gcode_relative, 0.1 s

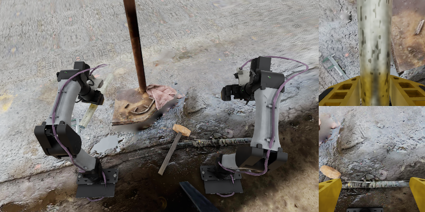R 266 -359 297, 44 -1 -90, -1 -100 1, 94. L 317 309 211, 21 -5 -98, -23 -97 0, 34. Camera -190 -3 916, 56 -1 -83, -3 -100 -1

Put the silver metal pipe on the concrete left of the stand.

T2 G91 G1 X5.7 Y13.0 Z-1.1 A-0.1 B0.0 C1.3 S0.0
